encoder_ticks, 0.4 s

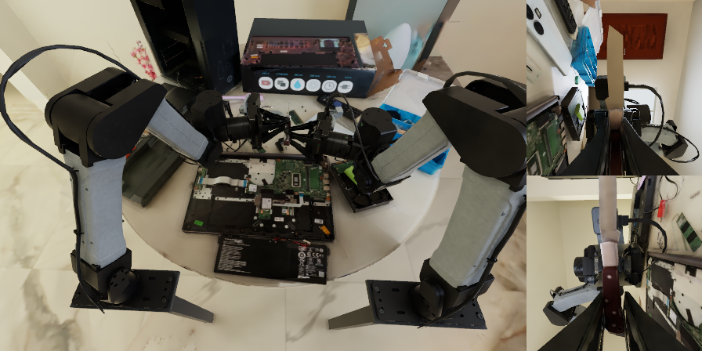R joints 21 113 36 76 -52 90, 337 -37 133, 29 96 -1, -1 -1 -100, 22. L joints -26 123 54 69 53 -90, 375 -23 134, 19 -98 0, 0 0 100, 13. Camera -77 -2 556, 57 5 -82, 5 -100 -3
2288,3334,2456,2914,1454,3069,22,1751,3446,2664,2831,2656,1019,13

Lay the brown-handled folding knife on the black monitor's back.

2272,3324,2439,2920,1438,3068,44,1750,3445,2662,2833,2655,1018,0
